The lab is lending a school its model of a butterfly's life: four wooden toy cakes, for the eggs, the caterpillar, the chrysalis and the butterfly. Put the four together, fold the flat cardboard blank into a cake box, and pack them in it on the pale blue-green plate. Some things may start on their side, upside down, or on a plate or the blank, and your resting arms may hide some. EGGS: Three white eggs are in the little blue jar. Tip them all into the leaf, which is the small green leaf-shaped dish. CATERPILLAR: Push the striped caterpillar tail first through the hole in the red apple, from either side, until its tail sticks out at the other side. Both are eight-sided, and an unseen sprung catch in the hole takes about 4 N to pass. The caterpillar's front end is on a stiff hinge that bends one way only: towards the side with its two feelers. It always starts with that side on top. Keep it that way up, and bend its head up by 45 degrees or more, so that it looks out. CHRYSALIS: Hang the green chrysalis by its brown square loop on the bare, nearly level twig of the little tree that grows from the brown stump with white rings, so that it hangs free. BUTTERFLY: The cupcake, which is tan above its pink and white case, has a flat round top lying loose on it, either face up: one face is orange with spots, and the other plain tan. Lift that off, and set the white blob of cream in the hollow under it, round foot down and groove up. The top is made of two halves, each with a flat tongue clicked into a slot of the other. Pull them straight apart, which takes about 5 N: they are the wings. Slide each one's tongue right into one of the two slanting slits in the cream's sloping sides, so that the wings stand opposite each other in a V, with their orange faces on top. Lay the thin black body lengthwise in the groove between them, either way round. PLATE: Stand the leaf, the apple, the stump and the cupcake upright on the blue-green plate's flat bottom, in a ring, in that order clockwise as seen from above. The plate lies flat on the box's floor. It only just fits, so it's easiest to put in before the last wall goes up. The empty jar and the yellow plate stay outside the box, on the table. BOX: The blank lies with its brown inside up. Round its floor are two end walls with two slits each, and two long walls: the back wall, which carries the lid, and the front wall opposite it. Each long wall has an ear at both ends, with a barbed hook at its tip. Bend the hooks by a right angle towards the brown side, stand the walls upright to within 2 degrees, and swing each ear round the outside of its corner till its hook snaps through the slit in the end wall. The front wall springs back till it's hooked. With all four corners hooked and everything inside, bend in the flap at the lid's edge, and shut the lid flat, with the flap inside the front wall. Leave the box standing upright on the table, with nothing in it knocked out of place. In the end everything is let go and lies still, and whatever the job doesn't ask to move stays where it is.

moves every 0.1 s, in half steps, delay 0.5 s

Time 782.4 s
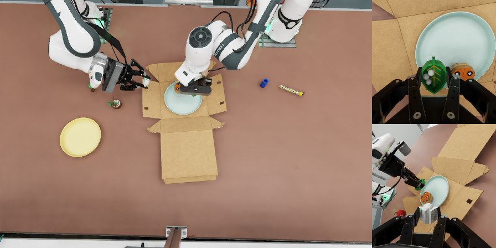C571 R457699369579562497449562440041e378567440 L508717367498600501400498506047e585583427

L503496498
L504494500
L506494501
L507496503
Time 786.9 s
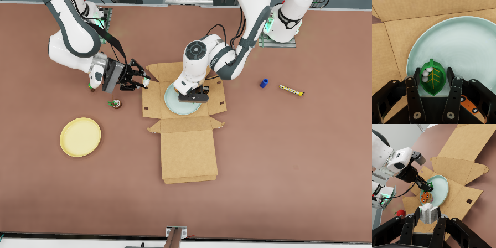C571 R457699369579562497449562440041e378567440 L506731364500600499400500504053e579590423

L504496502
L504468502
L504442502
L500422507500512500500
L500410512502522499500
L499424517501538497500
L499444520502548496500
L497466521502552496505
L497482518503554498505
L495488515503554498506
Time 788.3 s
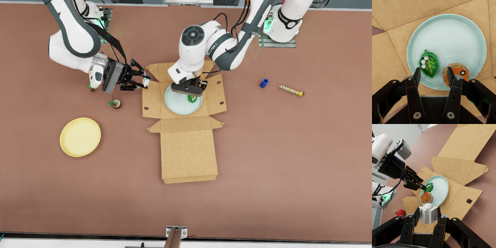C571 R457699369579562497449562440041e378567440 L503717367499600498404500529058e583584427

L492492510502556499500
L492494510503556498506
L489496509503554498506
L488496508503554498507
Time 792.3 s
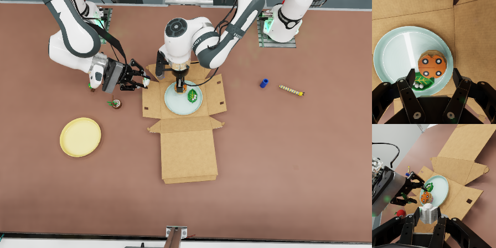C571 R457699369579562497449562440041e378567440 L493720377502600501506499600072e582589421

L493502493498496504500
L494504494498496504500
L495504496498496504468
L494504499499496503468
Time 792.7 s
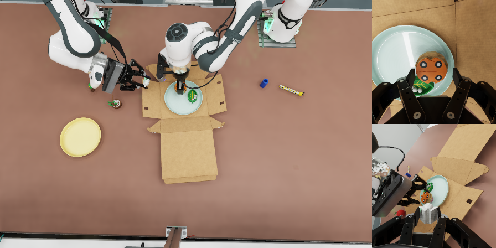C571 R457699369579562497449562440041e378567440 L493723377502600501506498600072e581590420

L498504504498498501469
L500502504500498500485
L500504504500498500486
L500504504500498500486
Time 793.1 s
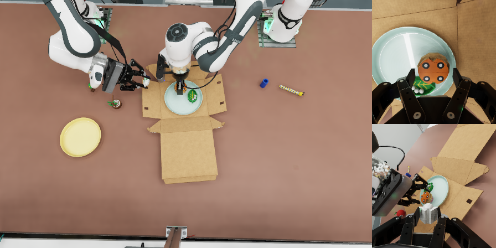C571 R457699369579562497449562440041e378567440 L493723375501600501506499600072e581590420

L500504504
L500504504
L500504504
L500504504
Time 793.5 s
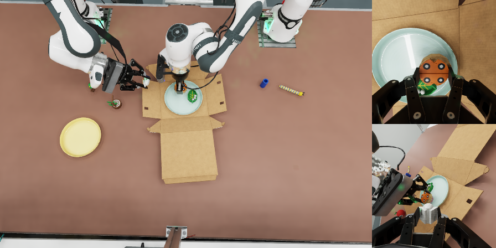C571 R457699369579562497449562440041e378567440 L492723375500600500505500600055e581590420

L500504504
L500504504
L500504504
L500504504
L503474505501498502490
L505444504502498503490
R520504506513500506490 L517424504509498518490
R541510509528500513490 L532408506517498530490
R562514512538500518490 L551414505522502538490
R575518509542500521490 L573430506524504541490
R578524507540504525490 L582442509523504543490
R577528505537508528490 L580450513521504544490
R571528504532514534490 L584448515512502545490
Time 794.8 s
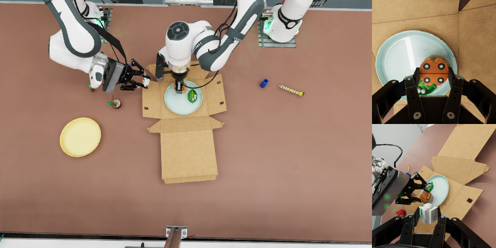C571 R458699370577563501448564443041e379568439 L490717375494600503503497600055e585588420

R568526502527518538490 L585444514505502544490
R564522499519520540490 L593438512491500541490
R559518500513522542490 L600436512479496537490
R553516497508522542490 L601438513469494529490
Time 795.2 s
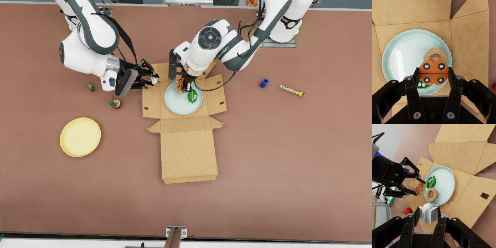C571 R469701373567572517438568460041e384570436 L498708372468593517504484599055e599580419

R547514496505524542490 L602444515465494523490
R543514494503524541490 L582464516470498509490
R541514490501524542490 L557478515478502500490
R541514490501524542490 L534488512488502496490
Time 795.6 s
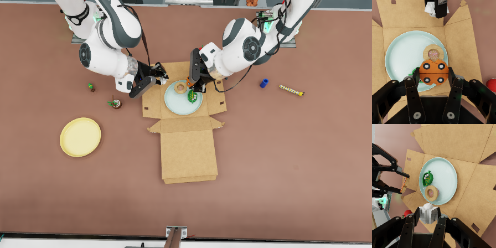C571 R478704375552583521421556474041e390573434 L507700371444582515505485599055e611574423

R543514494503524541490 L516490511492504498490
R544514495504524543490 L511492510493504500490
R544518495504522543490 L510494508494504499490
R542528495503520538490 L512494507
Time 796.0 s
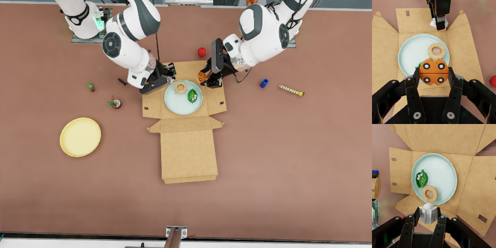C571 R483705376533593518408535485041e396575435 L517695372438578504502497600055e615569432

R538536492502516529490 L509494506
R532540491501512523490 L506494506
R522532490501508516490 L502496503
R518526491501504509490 L499498503
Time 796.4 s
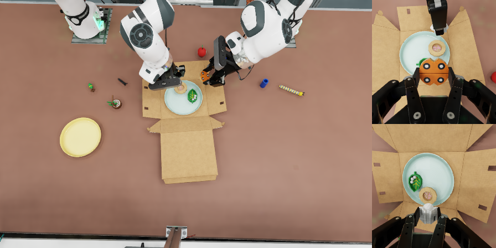C571 R487706376515597517401516496041e402579435 L518695372438578503503498600055e615567435

R513520494
R509516496
R509516499
R509516499
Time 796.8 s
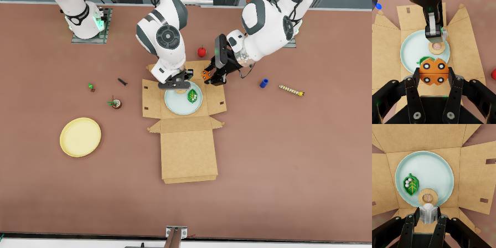C571 R491712376502598518400501503041e410585433 L519694373439579501503501600055e614567438

R511516498
R512512497
R512508497
R514504496
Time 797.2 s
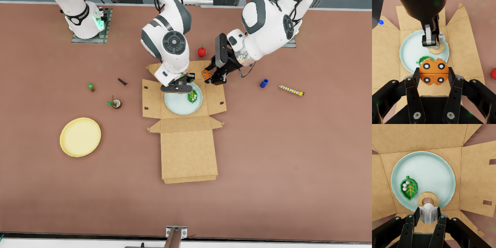C571 R491714376500598518400500504041e412587432 L519694373439579502504500600055e614566438

R514502496
R514502496
R512502497 L496500498
R512502497 L494500499
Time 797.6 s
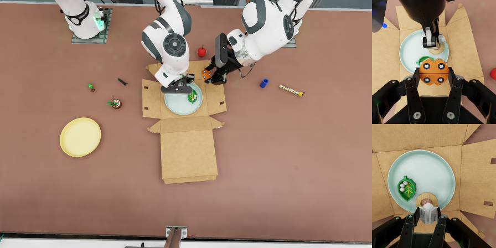C571 R490716376499598519400499504041e413588431 L519694373439579502504500600055e614566438

R510504501 L494500499
R508502502 L494500499
R505502504 L496500500
R503500505 L496500500
hold
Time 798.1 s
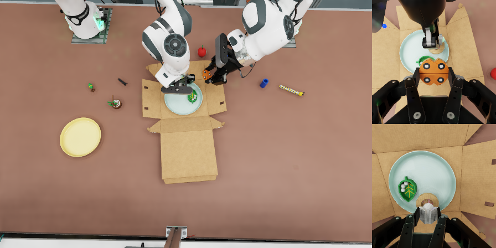C571 R491716375500598518400499504041e413589431 L519694373439579502504500600055e614566438

hold
hold
hold
hold
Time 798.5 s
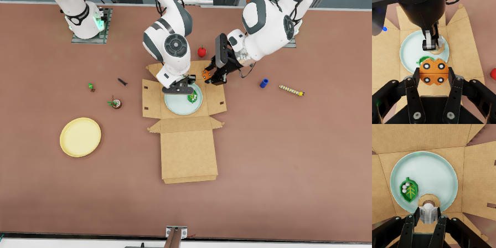C571 R492717375500598518400500504041e413589431 L519694373439579502504500600055e614566438

hold
hold
hold
R499508498
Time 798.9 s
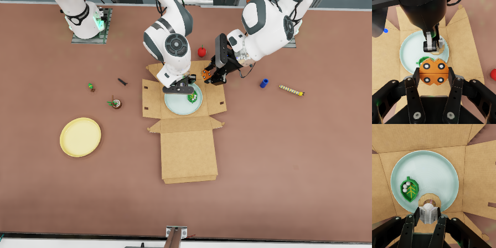C571 R492717376500598518400500504041e414589431 L519694373439579503504500600055e614567438

R499516498
R499520498
R499524498500502500490
R499526498
R499526498
R500522500
R500520500
R500514500
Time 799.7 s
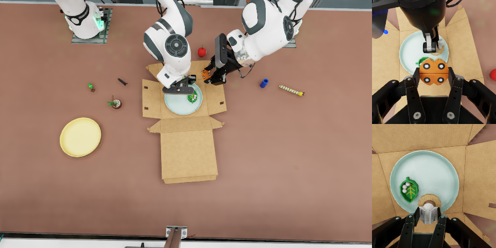C571 R492718375500598518400500504041e414590431 L519694373439579503504499600055e614567438

R500510500
R502506499
hold
hold
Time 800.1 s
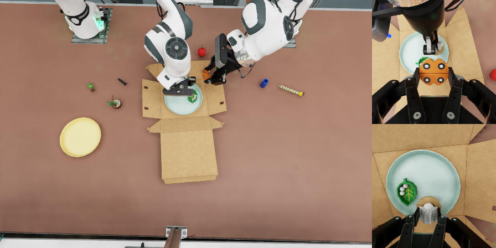C571 R492721375500599517400499504041e415591430 L519694373439579503504499600055e614567438

hold
hold
hold
hold
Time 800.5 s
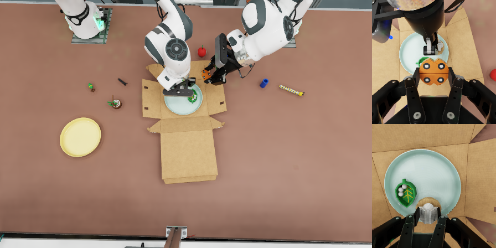C571 R492722375500598517400499504041e415591430 L519694373439579503504499600055e614567438

hold
R503500501500500500516
R503500501500500500516
R503500501500500500516
R501500502501500502509
hold
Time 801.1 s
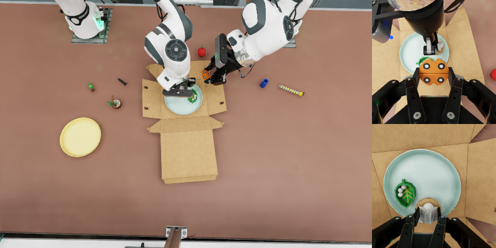C571 R492722375500598517400500505041e415592430 L519694373439579503504500600055e614567438

hold
hold
R498498504
R498498504
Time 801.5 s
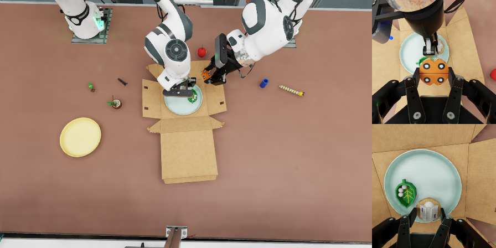C571 R492723375500598517400500505057e415592430 L519694373439579503504500600055e614567438

R498498504
hold
hold
hold
hold
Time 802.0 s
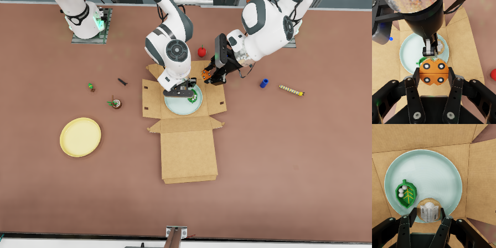C571 R492723375500598518400499504057e415592429 L519694373439579503504500600055e614567438

hold
R499472498
R499444498499500498500
R501416497496500486500
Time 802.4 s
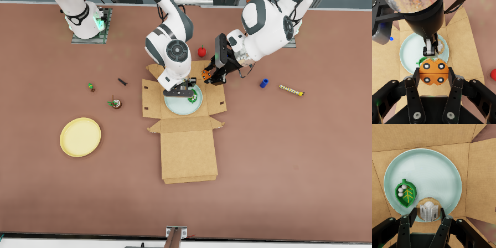C571 R492722376500598518400499505057e415592430 L519694373439579503504500600055e614567438

R498394497493502474500
R491396501491502460492
R484408505490502452492
R478428510488502448489
R474442512486502449500
R474448512486500449493
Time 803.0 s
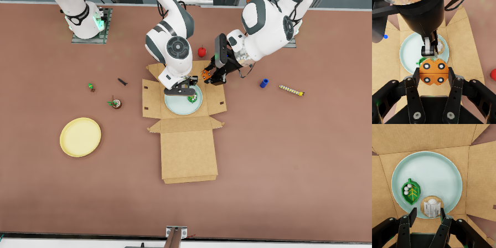C571 R496713374506599516400505506057e411587432 L519694373439579503504500600055e614567438

R476450511485500450500
R475448506483502451492
R475448502482502454500
R475446502481502455493
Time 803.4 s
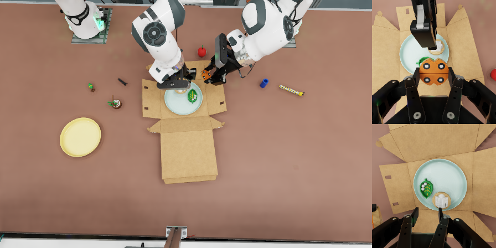C571 R497702373533594512406532508046e403579435 L519694373439579503504500600055e614567438

R474446500481504455500
R473450498481504460492 L477500501
R472458497483504466495 L458500501
R472466501485502474500 L442500502
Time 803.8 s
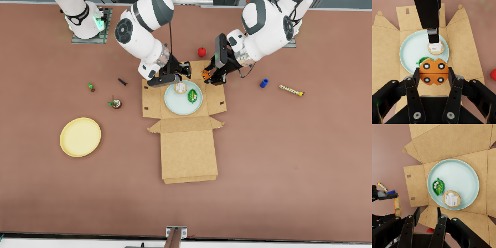C571 R499695374557582507418557508038e395574437 L519694373439579503504500600055e614567438

R474474505488500481500 L445500500
R474482507492500491500 L449502495502500506490
R475490509493500497500 L457504492504500507490
R475492509 L463504490503500505490
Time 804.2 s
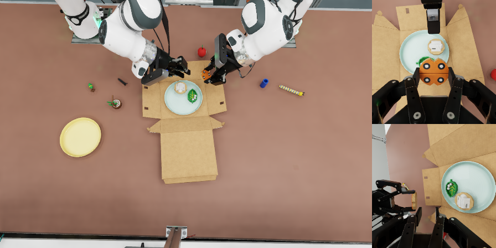C571 R499689373573568500432573506031e391572438 L518694373440580502504500600055e614567437

R475494509493500500500 L465502489503500505490
R474494507 L466502491
R475496506 L467502493
R482496505 L468502494
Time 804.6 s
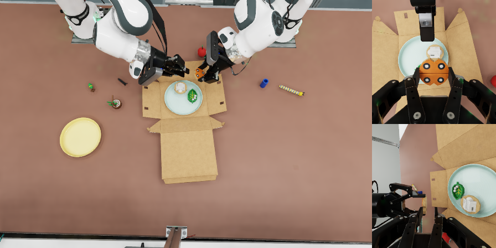C571 R499687372579562499438579505030e389571438 L511694374440580502504501600055e613568434

R489498502 L470502493
L476502492
L483502492
R503504498 L489502490
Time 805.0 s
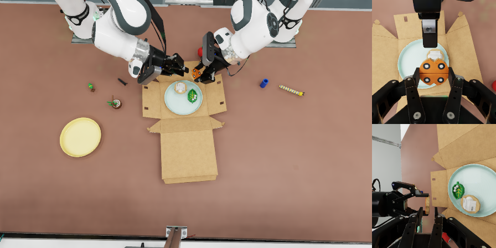C571 R497686373579561498439579503030e388570439 L508694374440580502504501600055e613569431

R504504495 L492502491
R504504495 L490502492
R504504495 L490500492
R505504497 L491502494
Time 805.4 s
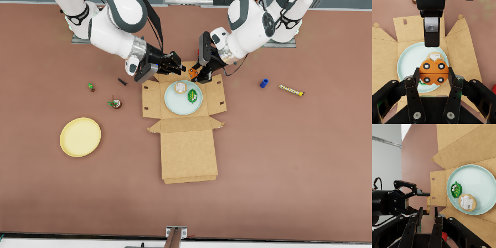C571 R495685374579561497439579502030e387569441 L505694374440580502504501600055e612570430

R505504497 L494502494
R505504497 L496502498
R505504497
R505504497
R505504497
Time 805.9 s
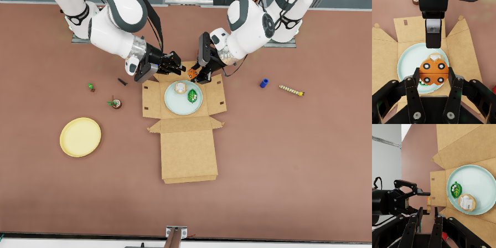C571 R495685374579562497438579502030e387569441 L504694374439579502504500600055e612570429

R505502497
R503502498
hold
hold
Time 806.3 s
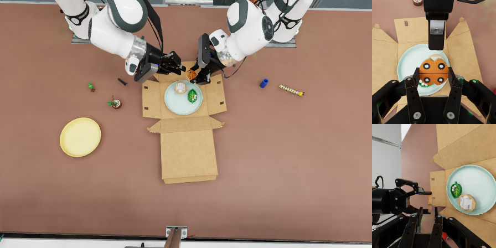C571 R495686374579562497438579502030e387569440 L504695373438579503503499600055e612571427

hold
hold
hold
R514512500
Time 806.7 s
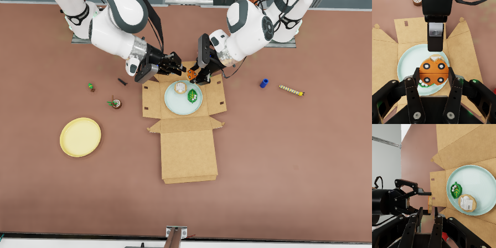C571 R496686373579562497438579502030e387570440 L504695373438579503503499600055e612571427

R531526499502498499500
R540534500
R544540498
R532532494
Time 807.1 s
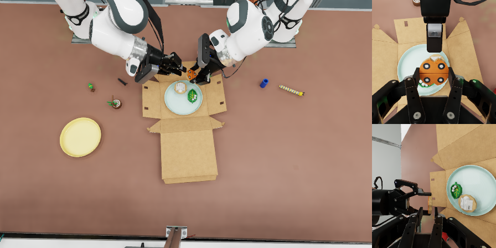C571 R496686373579562497438579502030e388570439 L504695373438579503504500600055e612571427

R519520493
R508506495
R502498496
R501494497
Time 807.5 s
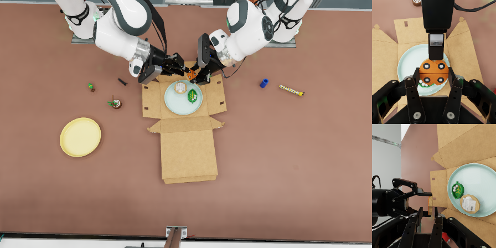C571 R500689374579561498439579502030e390572437 L504695373438579503504500600055e612571427

R499496498
R498498501500500500470
R497498502500500500470
R497498502500500500471
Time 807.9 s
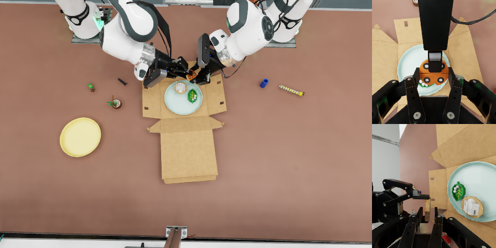C571 R502692373579561498439579503030e392574434 L504695373438579503504500600055e612571427

R497498502500500500485
R497498502500500500490
R497498502500500500490
R497498502500500500490
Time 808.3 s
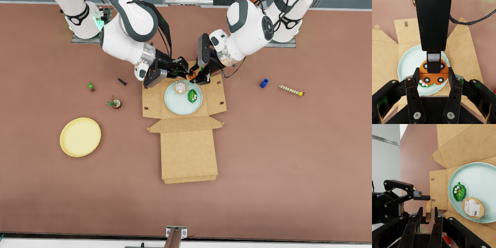C571 R503692373579561498439579503016e392574434 L504694373438579502504500600055e612571427

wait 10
L503502498502498499518
L503502498500498500518
L503502498500498500518
L502500496500498500510
L497496495
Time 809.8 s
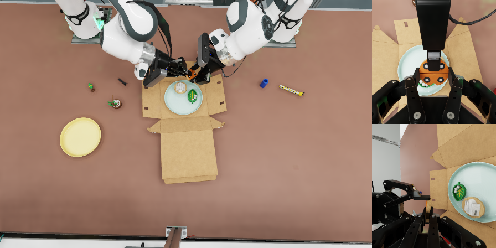C571 R502691373579561498439579503010e392574434 L503694374438579502504500600055e612571428

R504500500 L495494496
R504502500 L495496496
R504502500 L493496497
R504502500 L494498499
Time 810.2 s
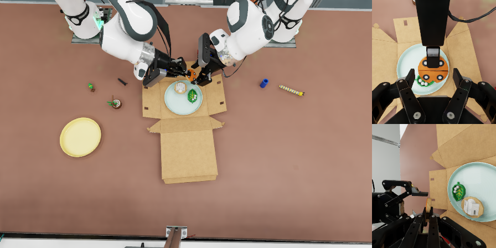C571 R502691373579561497439579503010e392574435 L505695374439579503504500600073e612571428

R504502500 L494498499
R504502500 L494498499
R504502500 L493498500
R504502500 L493498500
R504502500 L493498500
R504502500 L494498499
R504502500 L511480498
R503502498 L526462500504500502500
R503502498 L530460502516494506500
R503502498 L534464504526490512500
R503502498 L529480505535488513494
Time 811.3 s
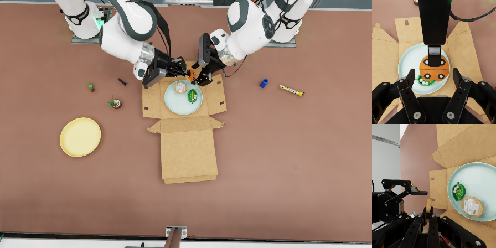C571 R502691373579561498439579503010e392573435 L504694373439579502503500600073e613570429

R503502498 L522494508539486516494
R493504500500500486490 L514504510542484518491
R482508502498500471490 L504506509545482519500
R467512500497500459490 L499512510548482519493
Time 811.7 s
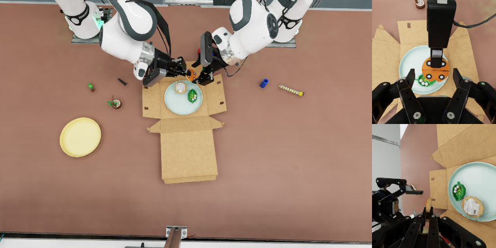C571 R502691373579561498439579503010e392574435 L506689373435576504499494600073e614569431

R448518497497502454490 L495516508552482521500
R443516496497502452490 L492516505551482524493
R443512501497502452490 L489514502551482524500
R449510506497502452490 L486512500552480526493
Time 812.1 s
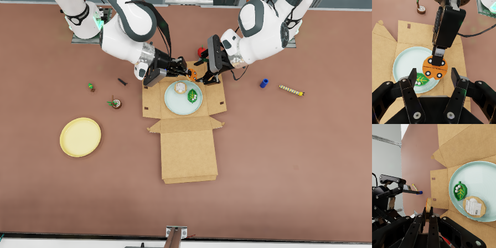C571 R503691374583556498444583503010e391574433 L508687373429569511491476597064e616569432

R453510509499502453490 L483510496552480526500
R456512509499502453490 L483510496551480527493
R456512509497502452490 L483510496551480527500
R467510507499504465490 L486506497537486521500
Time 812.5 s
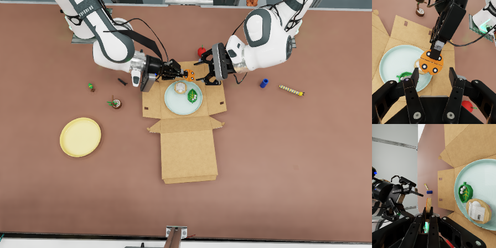C571 R497693374595530498470595501010e389577426 L508689375421559518484452586057e619571425

R477510508500502481490 L488506496537486521500
R489504509500500493490 L486504497540484522500
R497492509 L486504497547482525493
R498486508 L487506499548482526493
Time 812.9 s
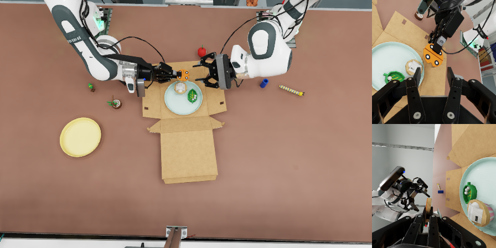C571 R491694374600506497494600500010e387583417 L506691375414546520481433572050e623575418

R498486511 L488508496551480527490
R496490512 L488508496551480527500
R496490512 L487506494552480529494
R496494512 L487506494550478530500
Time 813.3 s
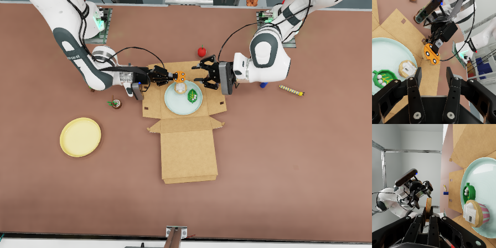C571 R489696374600500495500600500010e386587412 L505692375409537520481422559050e626579412

R493496512 L488506493549478528493
R492500510 L490506495549478528500
R494500506 L491504497549480528493
R496500500 L492504498549480528500
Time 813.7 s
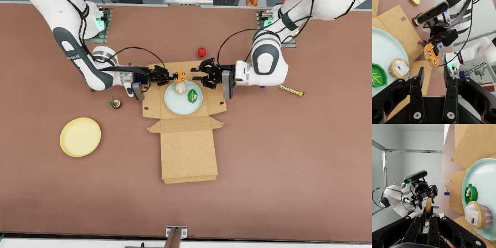C571 R490695374600499495501600500010e386587412 L504693375404524517484409539040e629585405

L494502499537486524500
L497500499524490518500
L499496498515496512500
L499492498508498509500
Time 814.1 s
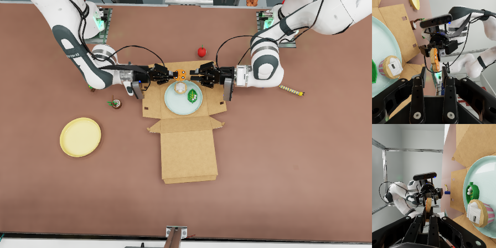C571 R489695375600500496500600500010e385586413 L502695375401511509491402516032e633593398

L499490498505498508500
L500490500505498508500
L500494500504500507500
L501498502503500505500
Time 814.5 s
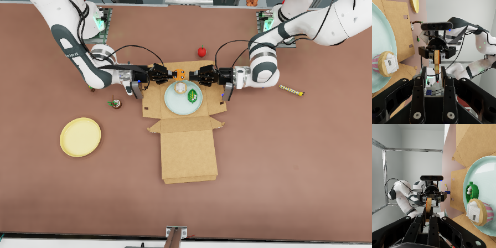C571 R489694375600500496500600499010e385586413 L502696375400504504496400502030e636598394

hold
hold
hold
hold
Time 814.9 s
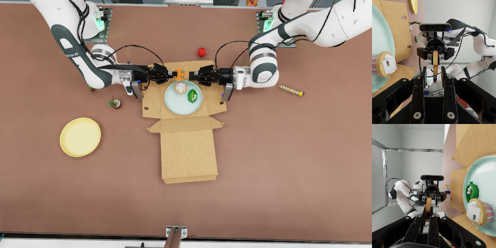C571 R489694375600500496500600499010e385586413 L502695374400501503499400501030e637600394

hold
hold
hold
hold
